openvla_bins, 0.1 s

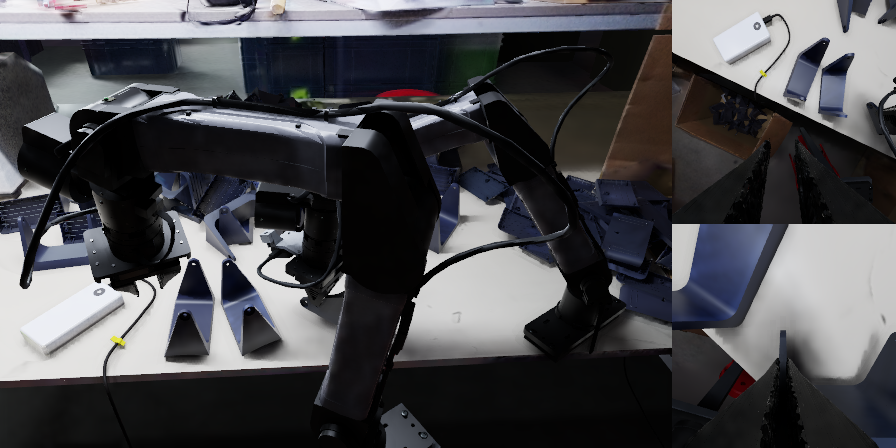R -32 125 796, -8 81 58, 55 -45 71, 8. L -237 74 593, -19 61 77, 88 -24 41, 28. Camera 616, 0 -82 -57

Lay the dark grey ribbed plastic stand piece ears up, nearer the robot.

124 123 124 129 122 132 0 128 128 128 128 128 128 75
